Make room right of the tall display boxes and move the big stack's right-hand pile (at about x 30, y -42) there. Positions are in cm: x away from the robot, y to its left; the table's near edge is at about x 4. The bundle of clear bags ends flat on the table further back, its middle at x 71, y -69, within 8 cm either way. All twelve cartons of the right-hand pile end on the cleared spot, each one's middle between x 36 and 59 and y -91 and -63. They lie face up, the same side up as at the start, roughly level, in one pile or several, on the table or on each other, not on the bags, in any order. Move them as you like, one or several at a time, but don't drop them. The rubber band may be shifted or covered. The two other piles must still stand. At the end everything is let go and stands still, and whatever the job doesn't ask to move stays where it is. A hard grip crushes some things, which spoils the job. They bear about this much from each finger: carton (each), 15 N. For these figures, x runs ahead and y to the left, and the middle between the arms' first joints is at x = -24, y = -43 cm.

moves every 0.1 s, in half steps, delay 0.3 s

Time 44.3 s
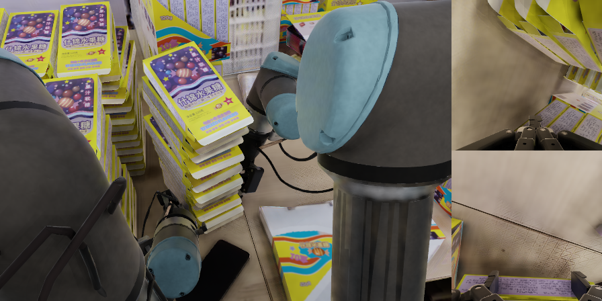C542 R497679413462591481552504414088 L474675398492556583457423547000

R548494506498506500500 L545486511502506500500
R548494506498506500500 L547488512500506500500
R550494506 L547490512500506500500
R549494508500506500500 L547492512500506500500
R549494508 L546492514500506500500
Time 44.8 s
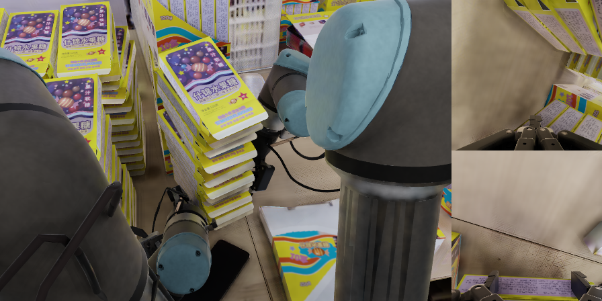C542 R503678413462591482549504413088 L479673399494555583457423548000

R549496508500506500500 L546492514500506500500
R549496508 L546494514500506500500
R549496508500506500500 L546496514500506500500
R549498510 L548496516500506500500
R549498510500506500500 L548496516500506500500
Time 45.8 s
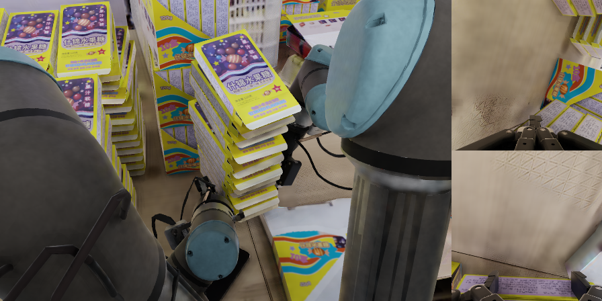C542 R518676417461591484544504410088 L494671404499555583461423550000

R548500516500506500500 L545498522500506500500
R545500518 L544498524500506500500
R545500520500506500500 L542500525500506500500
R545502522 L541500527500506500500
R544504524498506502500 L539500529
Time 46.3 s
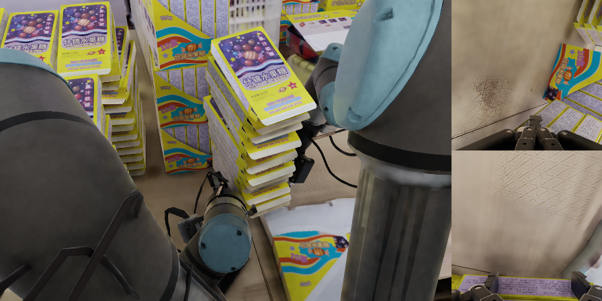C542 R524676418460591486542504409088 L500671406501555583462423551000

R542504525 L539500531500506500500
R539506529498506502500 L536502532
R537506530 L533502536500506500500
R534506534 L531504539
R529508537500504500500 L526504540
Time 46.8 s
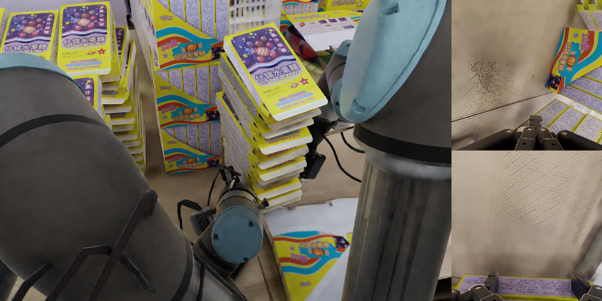C542 R531676422460591487539504408088 L506671411504555583464423553000

R527508538 L524506544500504500500
R524510542 L519506545
R522512541500504500500 L517508544
R518512543 L515508546
R515514544 L513510546500502498500
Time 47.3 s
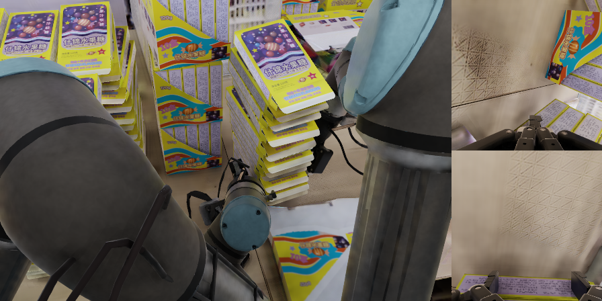C542 R536676428460591488537504407088 L511672417505555583465423553000

R513516544 L511512547
R511516545 L509512547
R509518545 L507512546
R507518544 L507514546
R507518546 L504514548
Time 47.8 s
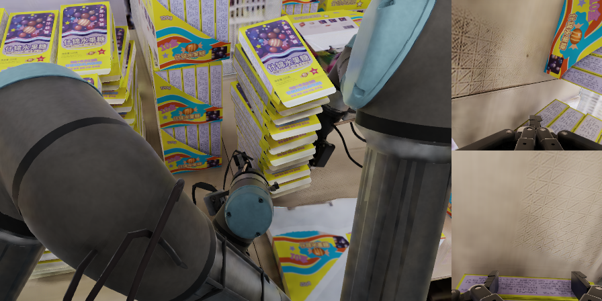C542 R538678434460591488536504407088 L513674424506555583465423554000

R505520546 L502516547
R503520544 L503516546
R502520541 L501516543
R501518535 L501514535
R500516531 L499512533
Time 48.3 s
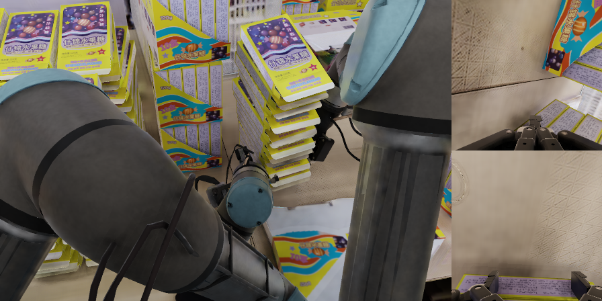C542 R539680440460591488536504407088 L514676430507555583465423554000

R500516529 L500512531
R500516529 L500512529
R500514520 L499510522
R498512520 L500510520
R498512518 L498510520
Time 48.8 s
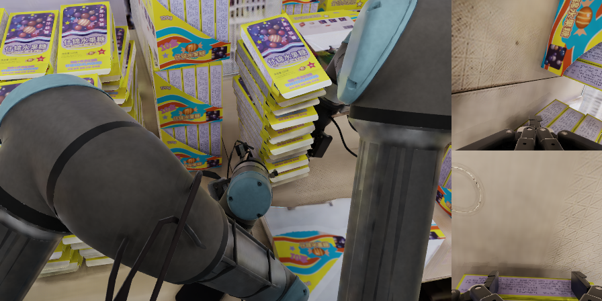C542 R539682445460591488536504407088 L514678435507555583465423554000

R498512518 L498510520
R498512518 L498510520
R499512516 L499508516
R497512514 L499508516
R497512514 L499506514
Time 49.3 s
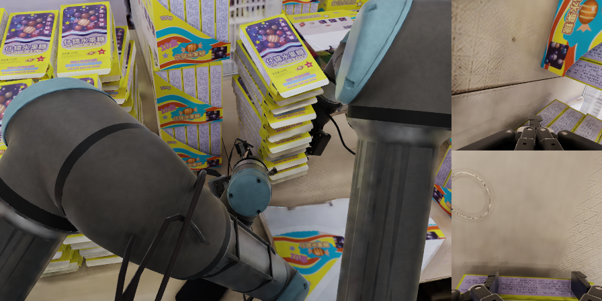C542 R539684449460591488536504407088 L514679438507555583465423554000

R498510512 L499506514
R498510512 L499506512
R498510510 L499506512
R498508510 L500506510
R498508508 L500506510
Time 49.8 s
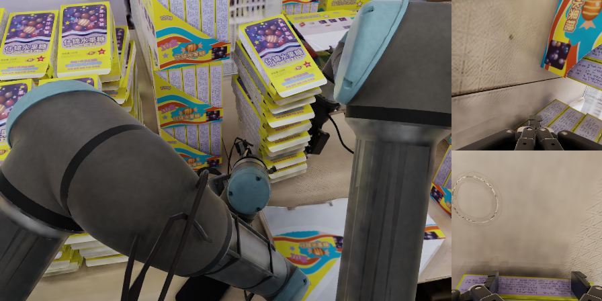C542 R539685451460591488536504407088 L514681441507555583465423554000

R498508508 L500504508
R499508506 L500504508
R497508505 L499504506
R497508505 L499504506
R497508505 L498504508
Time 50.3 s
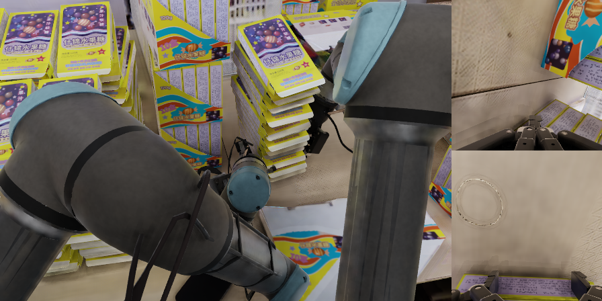C542 R539686452460591488536504407088 L514682442507555583465423554000

R496508507 L498504508
R498508508 L500504508
R499506506 L501504506
R499506506 L501504506
R497506505498498502500 L501504506
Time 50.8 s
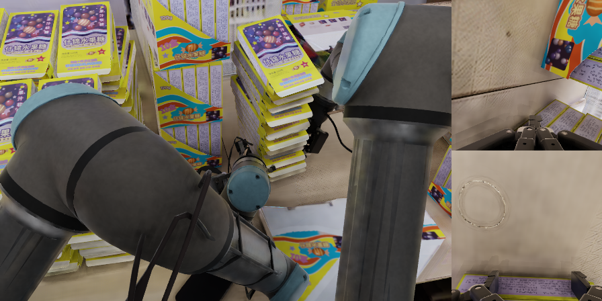C542 R539686453460591488536504407088 L514682443507555583465423554000

R497506504 L499504506
R497506504 L499502504
R498506502
R498506502
R498504500
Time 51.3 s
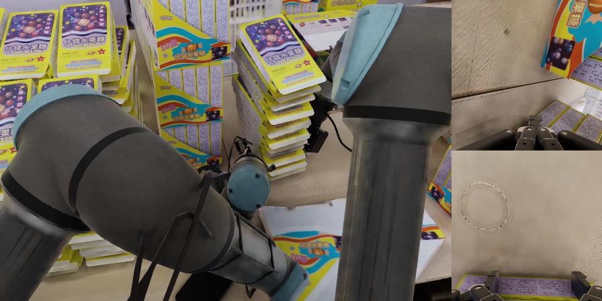C542 R539687454459591488536503407088 L514683444507555583465423554000

R498504500
R498504500
R498504500
R498504500
R498504500
R498504500
R498504500
R498504500
R504502503 L495500497
R509500504 L489498494
R517494508 L483494484
R524486511 L478486477
R533466517 L475470462
R537448520 L472458447
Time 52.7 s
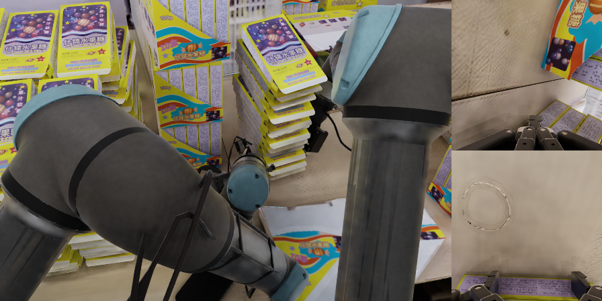C542 R539687454459590487536503407088 L514683444507555583465423554000

R534420522 L476442432
R532398521 L478430418
R525394517 L486428419
R518396514 L493430425
R512416509 L496444440
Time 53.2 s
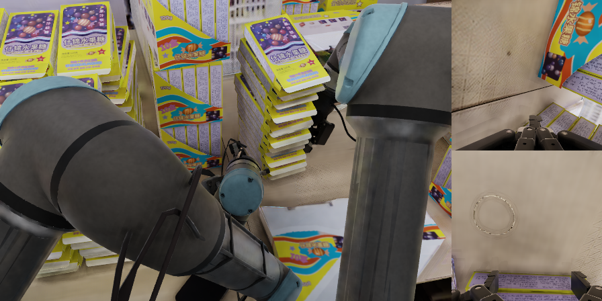C542 R543680457459590487536503407088 L510678436507555583465423554000

R509436506 L499456455
R507458504 L500470471
R505474503 L500480482
R505486503 L500488490
R504492503 L499492496
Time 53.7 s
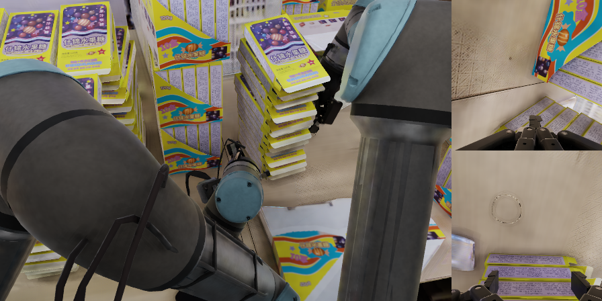C542 R545667458459590487536503407088 L509670427507555583465423554000

R504496503 L498494498
R504498501 L498496500
R504498501 L498496500
R504500501
hold
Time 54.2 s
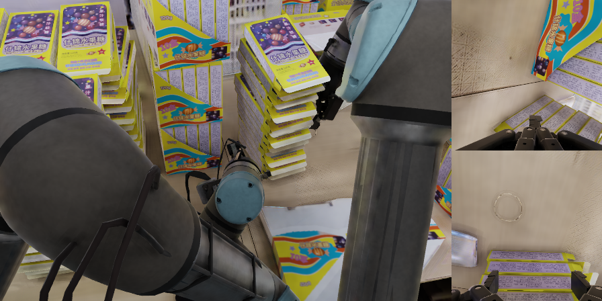C542 R545665458459590487536503407088 L509669426507555583465423554000

hold
hold
hold
L500500500500498500540
L500500500500498500540
L502500500500498500540
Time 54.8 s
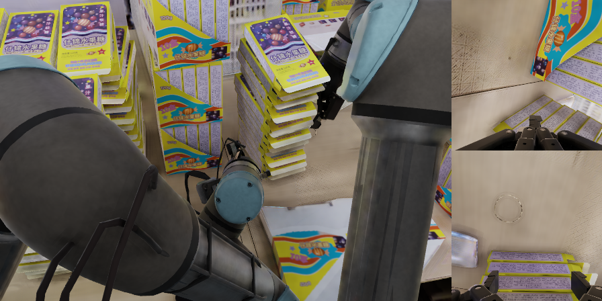C542 R546665459459590487536503407088 L509668426507555583465423554000

L502502500500500502540
L502500500500500500540
L502500500500500500540
L500502500500500500540
L500502500500500500540
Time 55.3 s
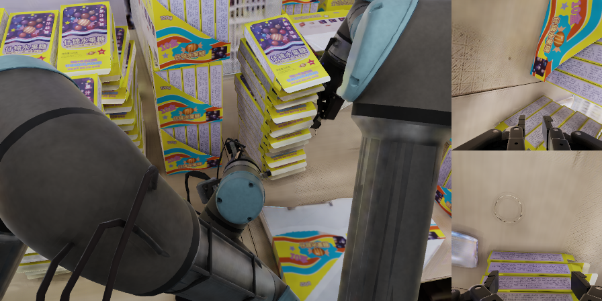C542 R546665459459590487536503407088 L509668426506555583464423553032

L500502500500500500540
L500502500500500500532
L500502500500500500517
L500502500500500500508
L500502500500500500506
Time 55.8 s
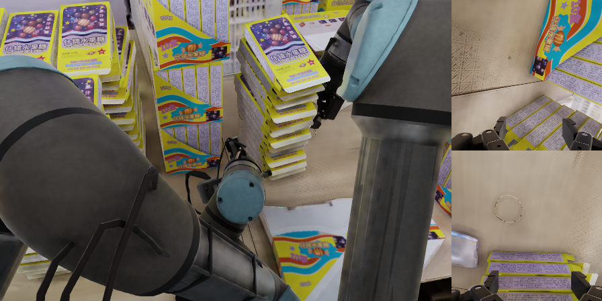C542 R546665459459590487536503407088 L509668426506555583464423553080

hold
hold
hold
hold
hold
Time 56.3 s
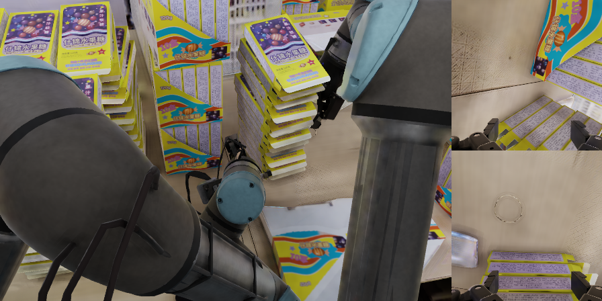C542 R546665459459590487536503407088 L509668426506555583464423553088

hold
hold
hold
hold
hold
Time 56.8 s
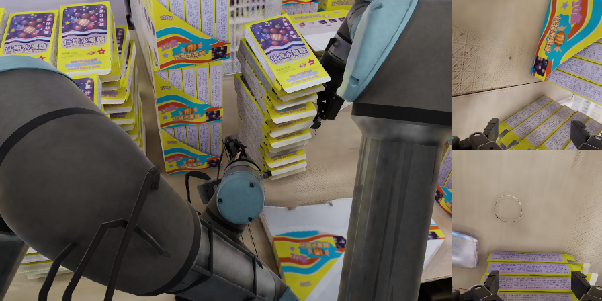C542 R546665459459590487536503407088 L509668426506555583464423553088

hold
hold
hold
hold
hold
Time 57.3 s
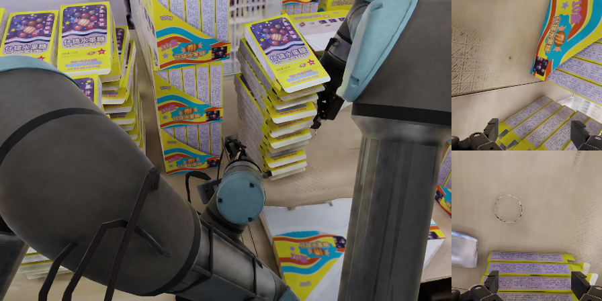C542 R546665459459590487536503407088 L509668426506555583464423553088

done
